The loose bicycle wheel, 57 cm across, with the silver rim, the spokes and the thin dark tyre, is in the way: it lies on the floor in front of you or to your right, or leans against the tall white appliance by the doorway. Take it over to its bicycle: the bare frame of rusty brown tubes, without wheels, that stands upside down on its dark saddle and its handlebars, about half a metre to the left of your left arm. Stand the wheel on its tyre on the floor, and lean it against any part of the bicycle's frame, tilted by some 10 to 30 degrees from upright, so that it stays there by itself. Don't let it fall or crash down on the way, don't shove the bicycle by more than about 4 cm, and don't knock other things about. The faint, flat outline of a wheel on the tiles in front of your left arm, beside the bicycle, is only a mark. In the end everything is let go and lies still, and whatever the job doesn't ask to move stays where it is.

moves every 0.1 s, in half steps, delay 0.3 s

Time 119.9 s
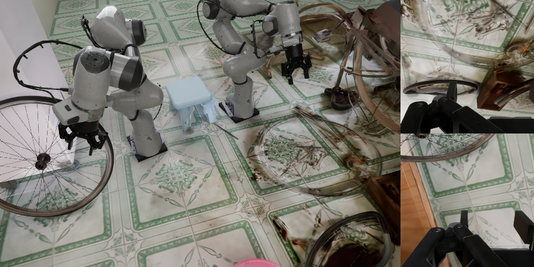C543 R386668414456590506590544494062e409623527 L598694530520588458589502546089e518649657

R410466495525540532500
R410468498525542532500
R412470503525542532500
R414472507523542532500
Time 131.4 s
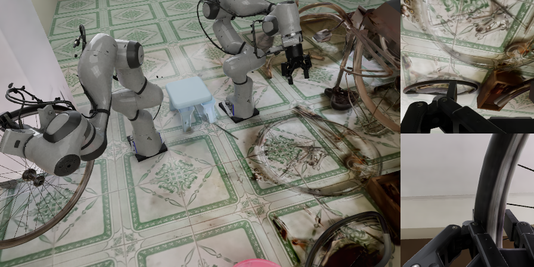C543 R329643426414501552499600496034e408628505 L598694530520588458589502546089e518649657

R579482445510438499490
R583480447509438501490
R589478453508438502490
R593476458506438501490
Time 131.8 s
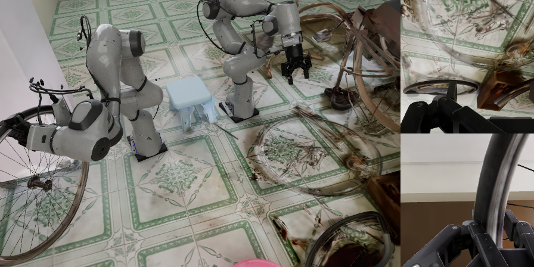C543 R340644416403501523501600498034e408625518 L598694530520588458589502546089e518649657

R598474461505438503490
R602474466505438503490
R607472469505438503490
R611472473504440505490
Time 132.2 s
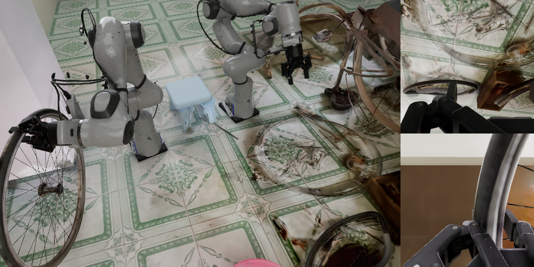C543 R350644410400502498502600499034e407623528 L598694530520588458589502546089e518649657

R585468483504454505490
R586466489504456505490
R591464489503456507490
R579462489503462507490
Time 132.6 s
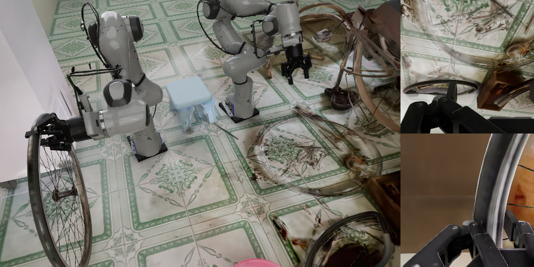C543 R365646405405502469502600500034e403623541 L598694530520588458589502546089e518649657

R592460490503460507490
R600458492501456505490
R593456493501460505490
R600454497500458507490
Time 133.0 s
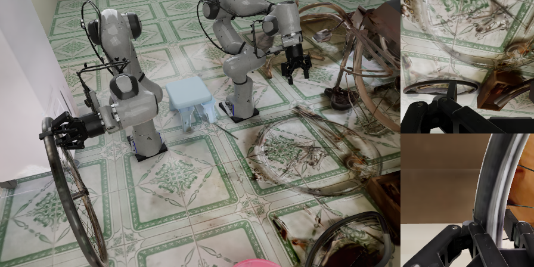C543 R373646404411502455503600500034e401624547 L598694530520588458589502546089e518649657

R604452502500458507490
R597452502500462507490
R599452506500462507490 L489476484500506500484
R600450508500462507490 L477454468500514500484
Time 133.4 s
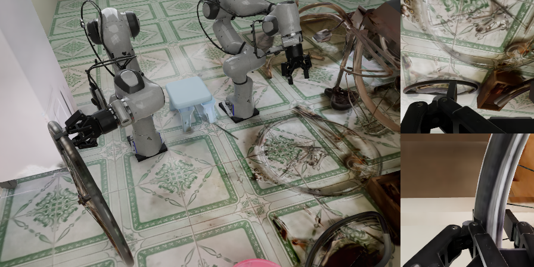C543 R385647402421503439503600501034e398626554 L598694530520588458589502546089e519649657

R604448509499460509490 L468432453500520500486
R608446514499458509490 L458420442499524502500
R612446516498458508490 L455416438502526504500
R612444520498460508490 L456418437504528505500
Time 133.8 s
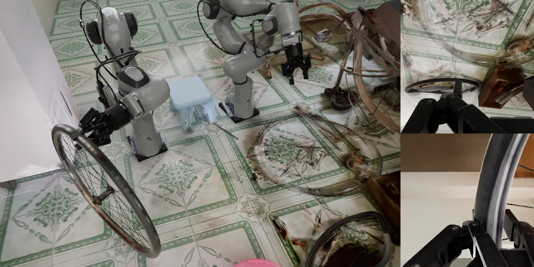C543 R399648403434503425503600502034e394628559 L596688527520587455591501542072e521648657

R612444523496460507490 L457420435504528505500
R616442525496460507490 L457420435504530505500
R617442526494460506490 L457420435504530505500
R618440529494460506490 L457422435504530505500
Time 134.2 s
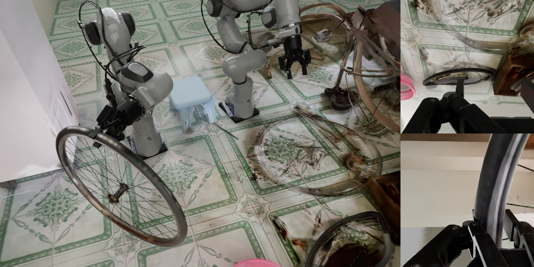C543 R411648404448504415502600503034e390630563 L591678520516586452595501532072e526645656

R616440532494460506490 L457422435504530505500
R615440534495462504490 L457422435504530505500
R589438527493472503490 L467440450504524505500
R588438532493472503490 L467440450504526505500
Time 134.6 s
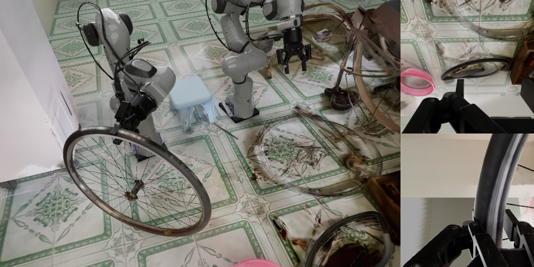C543 R428649407467504406501600504034e386632566 L584666511508586450598501517072e533640651

R592436534492468502490 L465438449504528505500
R603436538492464502490 L461430444504532505500
R585436532491472499490 L471442455504526505500
R586436535490470497490 L469442451504528505500
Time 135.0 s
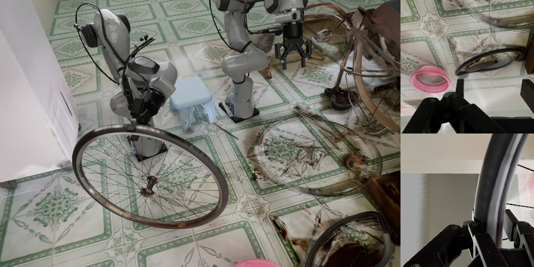C543 R438649410478504403501600504034e384633567 L580659505503586449600501508072e537636647

R591436538491468495490 L466438447502530504500
R603436543491464492490 L460430441501534505500
R579436536492472490490 L469444454502526504500
R582436538491472488490 L469446454504528505500
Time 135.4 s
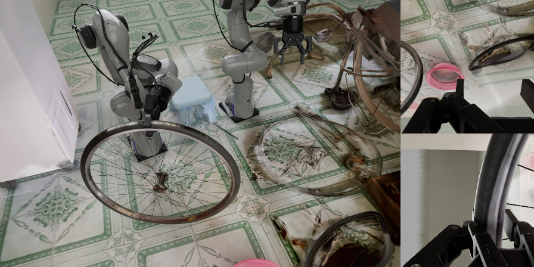C543 R451649414494504400499600504034e381634567 L575650498496586449600500493072e542632640

R586436540492470486490 L468444453504530505500
R597436544492466486490 L464438448502534504500
R577436535494472487490 L473450456502528504500
R581436537495472485490 L473452456502528504500
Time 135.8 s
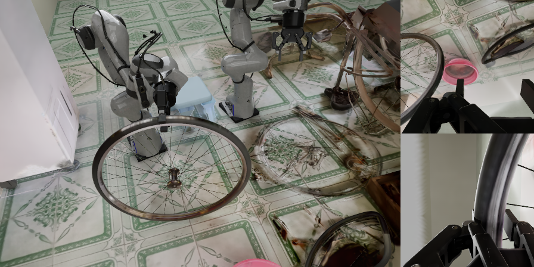C543 R460649418505504400501600504034e379635566 L571644493490586449598501482072e546629635

R585434537495470485490 L470452456502530504500
R596432541495466485490 L465448453502534504500
R581430532495472485490 L474456461501528503500
R585428532496474484490 L474458461502528501500
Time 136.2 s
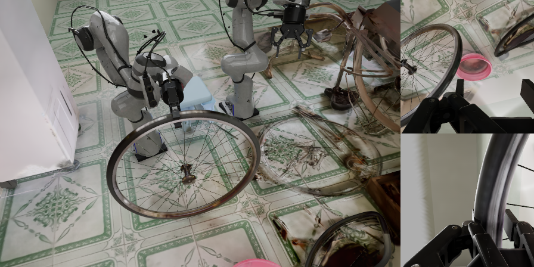C543 R471650423518504402503600505034e377635564 L566637487483585451595501469073e549627628

R593426532496474484490 L472460460502530501500
R606424533499472483490 L469456458501534503500
R591426524498476485490 L475462464501528503500
R594426526499478483490 L474464461502530501500
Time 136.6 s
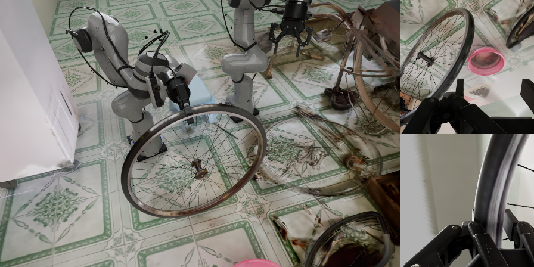C543 R481651429530504405504600506034e376635562 L562632483477585453590501457073e551625620

R597428528499480483490 L470464461502536501500
R591426527499482486490 L471464462502534501500
R598426531499484486490 L469466458502540501500
R599426533498486485490 L468468455500544500500
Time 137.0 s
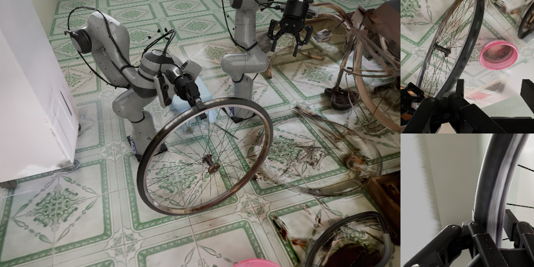C543 R491651434540504408506600507034e376633558 L558628478470585456583501444073e552624612

R583426529498490485490 L476472462500536500500
R580426527498492485490 L478478463500534500500
R572426524498494485490 L476482470501534498500
R567424521498496485490 L479484473499534497500
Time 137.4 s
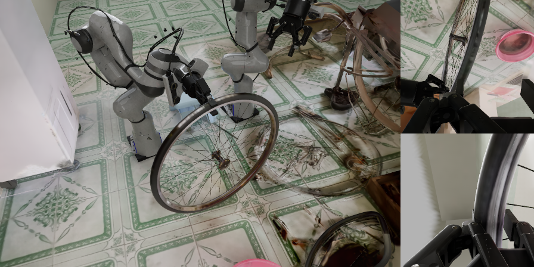C543 R502651439546505411506599508034e378631554 L554625473460584463570501429073e552623601

R554424516498500485490 L486486477499524497500
R548424513499502486490 L485492479499520497500
R544426512499502486490 L482496483500516500500
R544426512499502486490 L483498485500516500500
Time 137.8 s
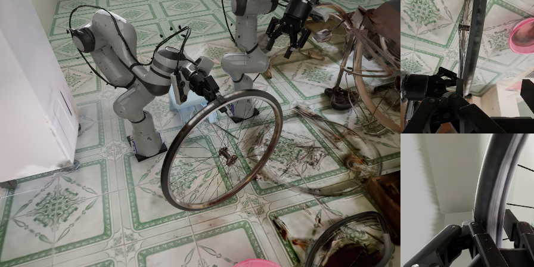C543 R508651442549505413506599508034e380630553 L551624470456584468560500420073e552624593

R544426512497502486490 L483500485500514500500
R542426511497502486490 L485502486500514500500
R542428511497502486490 L485502486500514500500
R539428512499502486490 L486502489503512499500
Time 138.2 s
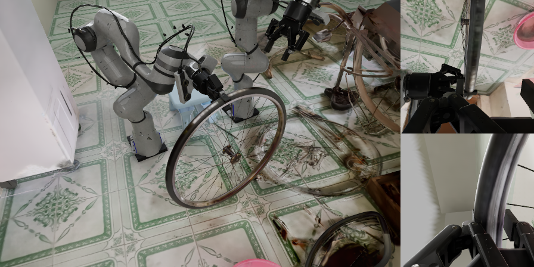C543 R511651443549505413506599509034e382629552 L549625468454584470554500416073e552624589

R534428509499502486490 L489498491503508499500
R531428507499502486490 L492496493501506498500
R527428505498502487490 L496494495
R524428503498502487490 L497492498
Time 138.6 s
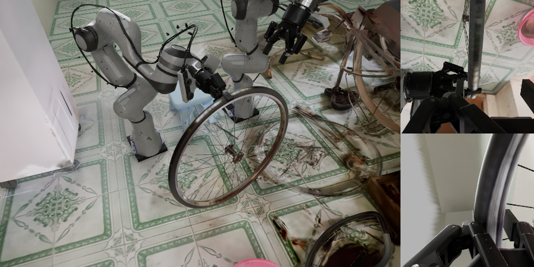C543 R513651444549504413507599509034e383629552 L547626467453584472551500414073e552624587

R524428503498502487490 L498492499
R524428503498502487490 L498494499
R521434503497502489490 L498494499
R517446503496500491490 L499498497
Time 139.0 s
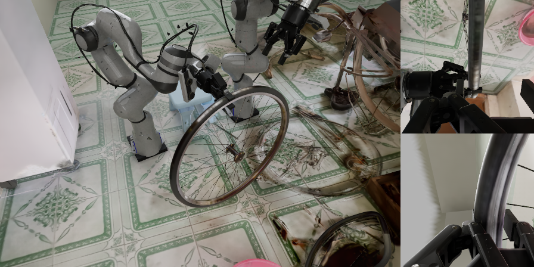C543 R513650444549504413507599509034e383629552 L547626467453584472550499414073e551625587

R510468499
R502488497
R499504495
R496510495
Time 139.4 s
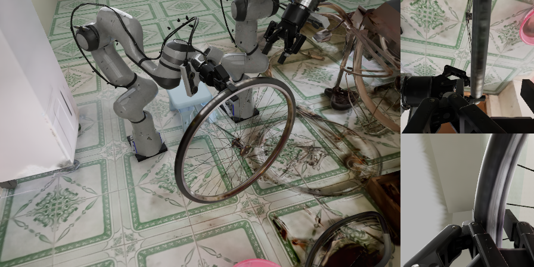C543 R517641445549500413513599507034e384628551 L547626466453584473549500413073e551625585

R497510498
R494504499
R493502500
R493500500
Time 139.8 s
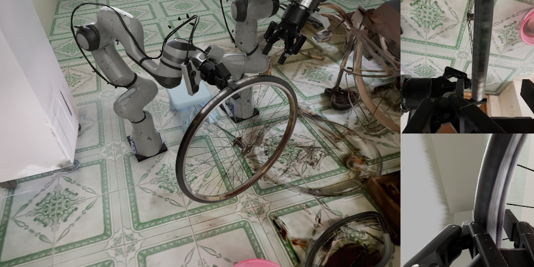C543 R517642445549501413512599508034e385628551 L547626466453584473549500413073e551625585

R493500500
R493500500
R493500503
R493500503
R495498504
R495498504
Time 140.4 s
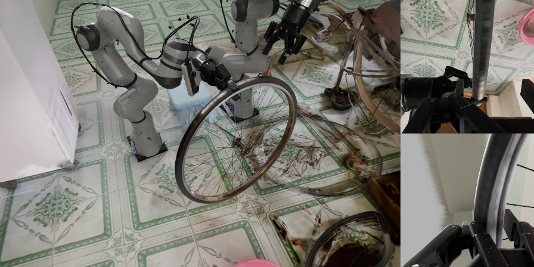C543 R517642444548501413512599508034e385628551 L547626466453584473549500413073e551625585

R496498502
hold
hold
hold
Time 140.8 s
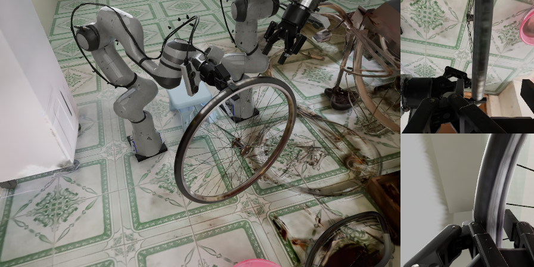C543 R516642445549500413512599507034e384628551 L547626466453584473549500413073e551625585

hold
hold
hold
hold
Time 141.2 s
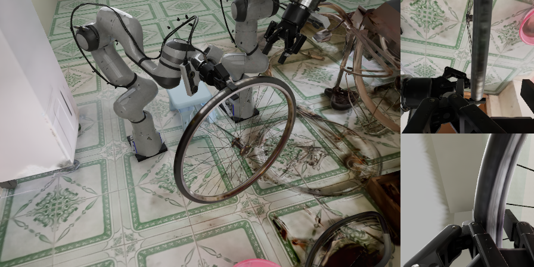C543 R516642445549500413513599507034e384628551 L547625466453584473549499413073e551625585

L485528498496498502500
L472554492492496502500
L466564491489496503500
L460574490490496501500
L461572491492498498500
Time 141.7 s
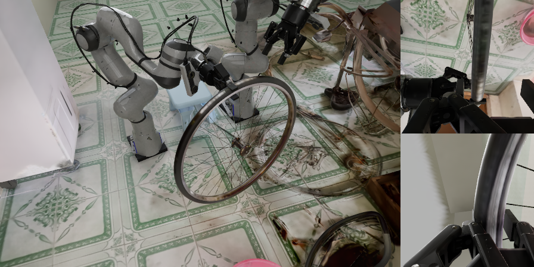C543 R516642445549500413513599507034e384628551 L546628466452583472550500413073e551624587

L468566490491498495500
L474556489492498493500
L480546490494498494500
L486536489494498494500
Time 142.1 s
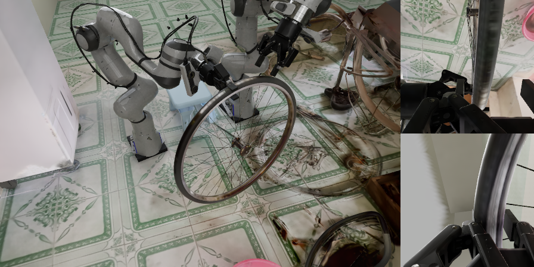C543 R516642445549500413513599507034e384628551 L540637464450581470551499414073e551623594

L492526490494498494500
L493520489495498492500
L493518489495498492500
L494516487495498492500
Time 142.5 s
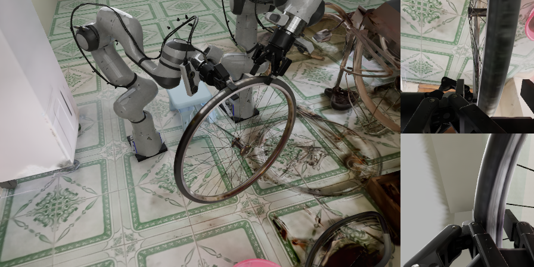C543 R516642445549500413513599507034e384628551 L537643463450581469551499414073e551623596

L495518485495498492500
L495518485495498492500
L497514486495498492500
L500510488495498492460
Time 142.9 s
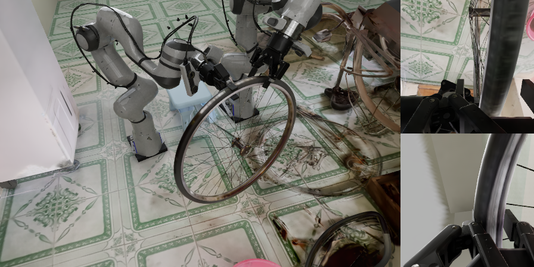C543 R516642445549500413513599507034e384628551 L535646462450581469551499414073e551623597

L502504489493498491460
L503502490493498491460
L502502492495498492460
L502502492495500492460
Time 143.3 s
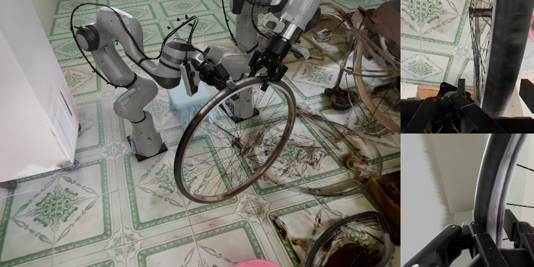C543 R516642445549500413513599507034e384628551 L534647461450581469551499414060e551623597

L501502494496500495460
L502500497498500496468
L498500499499500497473
L498500499498500499473
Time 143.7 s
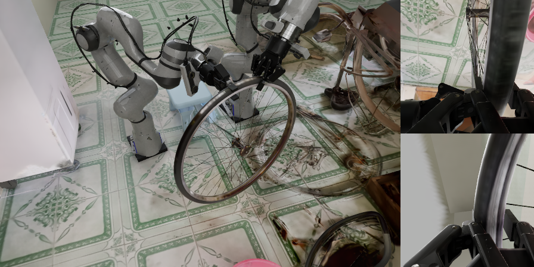C543 R516642445549500413513599508034e384628551 L535647461452581468551496414027e551623597

L498500499498500499473
hold
hold
hold
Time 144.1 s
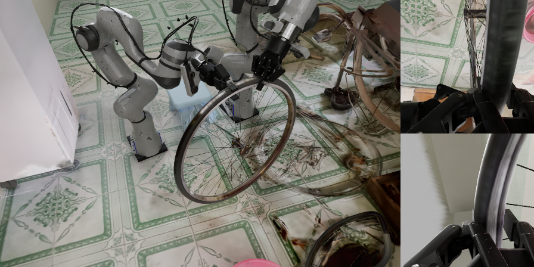C543 R516642445549500413513599507034e384628551 L535647461452582467551495414027e551623598

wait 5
R502510501
R502524501
R502522501502500501534
R502522501502500501534
R501520503502500501534
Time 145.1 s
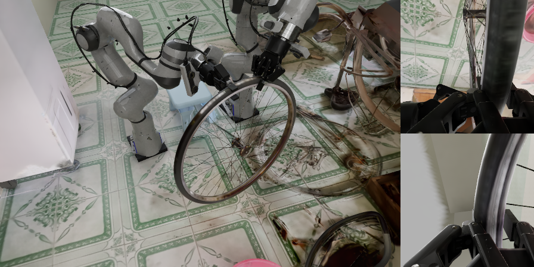C543 R516642444549500413513599507034e384628551 L535648460453582467552495414027e551623598

R501522503501500503527 L499494502
R501526505500500504518 L498490499
R503530507501500505509 L500486500
R504534509 L501482498
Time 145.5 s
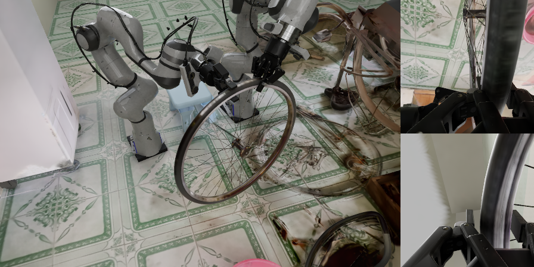C543 R516641444548500412515599508058e384628551 L535649461453582467551495414027e551623598

R504534509 L501480498
R504534509 L501480498
R504532509 L501480498
R500530504 L502480497
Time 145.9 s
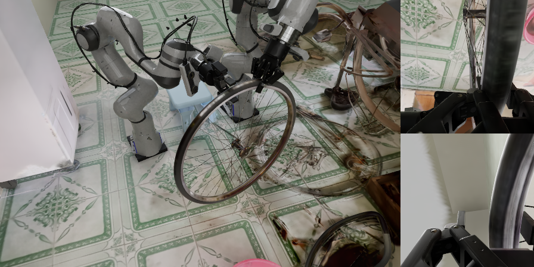C543 R516641444548499413514599507068e384628551 L535650461453582468551496414027e551623598

R496526500 L502480497
R493520496 L502482497
R477512519 L502484497
R462506545 L504486498
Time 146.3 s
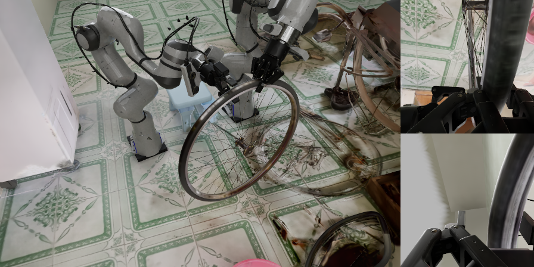C543 R517644446550500413513599508068e384628551 L534649461453582468551495414027e551623598

R447504569 L516490508
R435504585 L530492516502498501490
R428504590 L543494526503498499490
R426508589 L561494541506492494490
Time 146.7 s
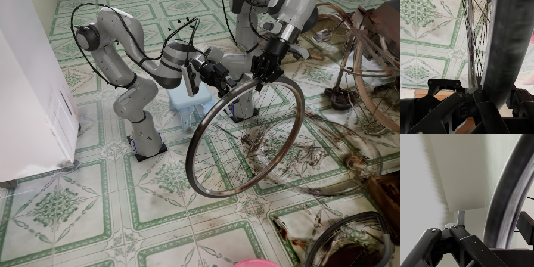C543 R515644451549501413513599508068e380631555 L535648461453582467551495414027e551623598

R427514582 L574490556509488489490
R436520571 L573488560510486487490
R453522544 L577488562516476484490
R468522523 L578490561520470482490
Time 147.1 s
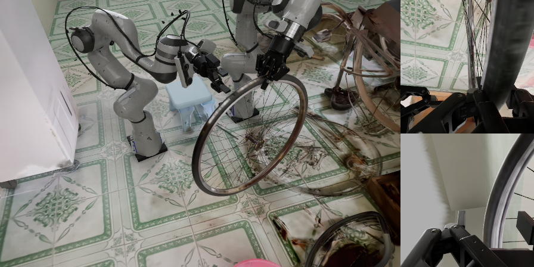C543 R509642463549500413514599508068e371637561 L542648464455583467554496416027e551623600

R481522505 L581492555523462481490
R491522499 L582496549523458481490
R495520497 L583498548520456486490
R497520498 L586500547516456489490
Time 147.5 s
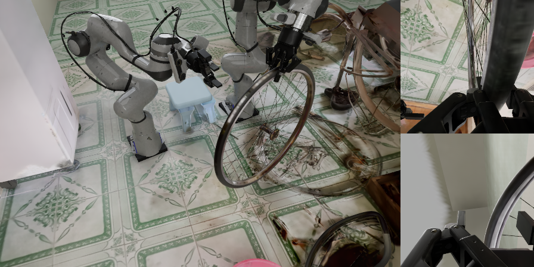C543 R503642469549499413514599506068e365643566 L554646472466589469566498425027e552623604

R497516498 L567500540512466491490
R498510499 L566502546509468493490
R498504499 L565504551506466494490
L563508551506468494490
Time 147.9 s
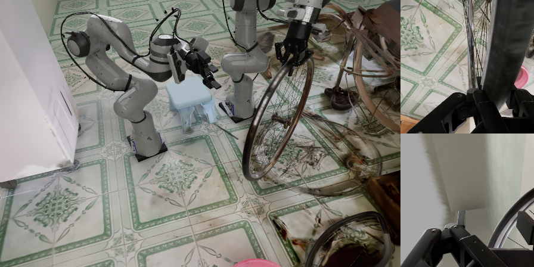C543 R503644469548501412513599508068e364643566 L568645478478593469583501443027e552623607

L566512558505466496490
L568514562503464495490
L559514554503470495490
L562514556501468494490
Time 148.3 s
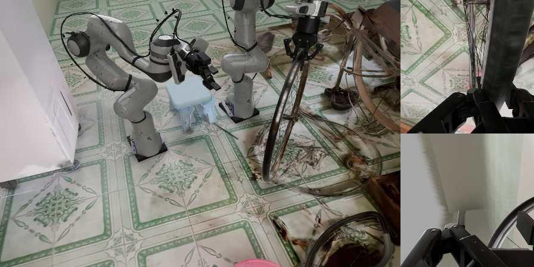C543 R503645469548501412512599508068e364643566 L579644484484593468592502460027e552623611

L567514556501464494490
L557514546500470496490
L562514549499466495490
L565512548497464493490
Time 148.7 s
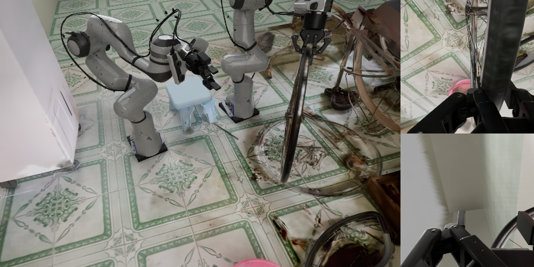C543 R503645469548501412512599508068e364643566 L589645493490594467597503478027e551624617

L555510537497470493490
L557510541498468492490
L561510546498464492490
L552510538500470493490
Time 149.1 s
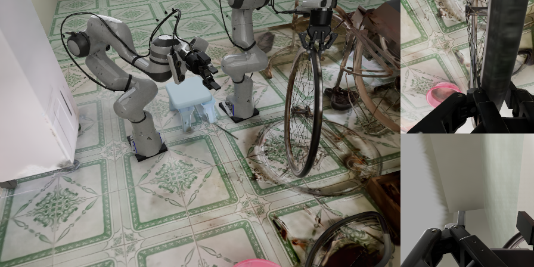C543 R503645469548501412512599508068e364643566 L599646500496594467600503497027e549625621

L556508543500468493490
L561508546500466493490
L552508538498470492490
L558508544499470490490
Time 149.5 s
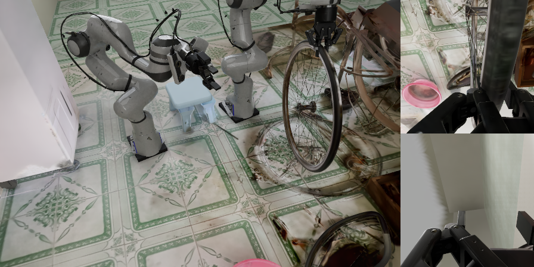C543 R503645469548501412512599508068e364643566 L606646506501594467599503513027e547625624

L561508550499468490490
L555508545501470491490
L558508551501470491490
L559508557501470491490
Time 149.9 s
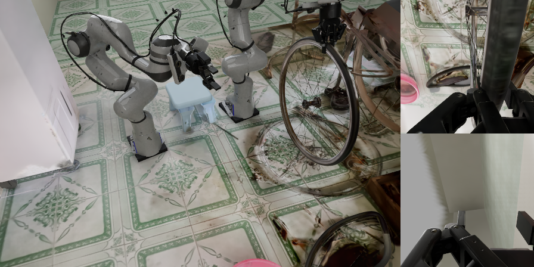C543 R503645469548501412512599508068e364643566 L615646514507594468595503531027e545626626

L559508557501470491490
L561506565501474491490
L561506569501476491490
L562506572501478491490
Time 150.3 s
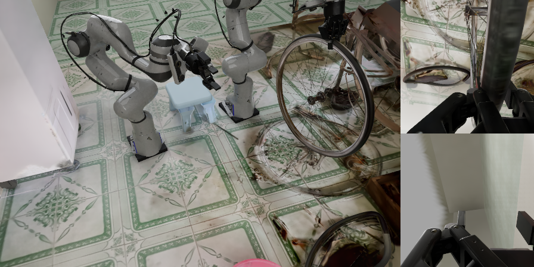C543 R503645469548501412512599508068e364643566 L625647524513595471587503550027e543627628

L545506553501484491490
L538506558501492491490
L533506562501498491490
L531506570500500493490
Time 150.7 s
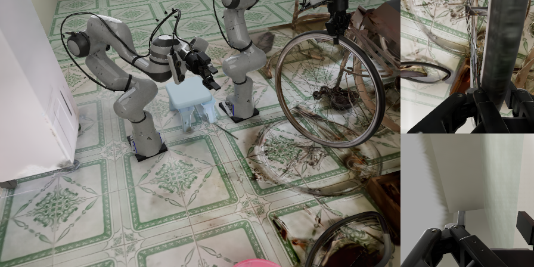C543 R503645469548501412512599508068e364643566 L633647535518595473579503561027e540628630

L525506559502502492490
L517506557502506492490
L509506552505510491490
L503508546505510491490
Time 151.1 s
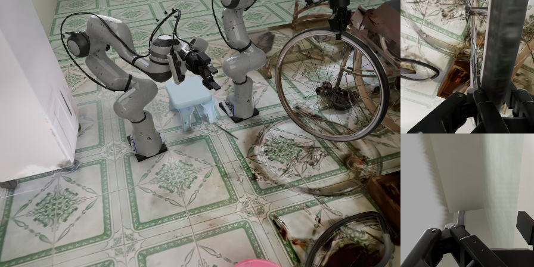C543 R503645469548501412512599508068e364643566 L637647544519594472576504565027e539629633

L499508541506510494490
L498508527506510494490
L497506521506512494490
L495506516507512492490
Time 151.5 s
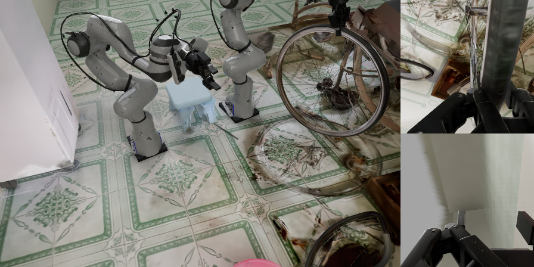C543 R503645469548501412512599508068e364643566 L639647552520594472575504566027e537630636

L497504517507512492490
L497504517507510492490
L498504520507510492490
L498506520506510494490
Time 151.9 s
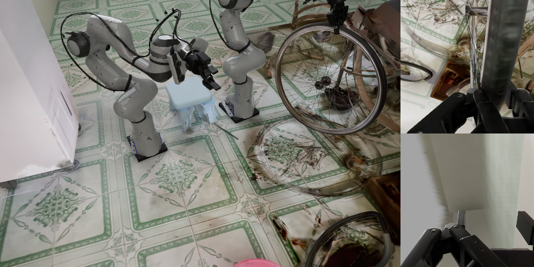C543 R503645469548501412512599508068e364643566 L639647555520594472575504565027e536631638

L498506515506512494490
L498506508506512494490
L498506503507512492490
L498504499507510492490
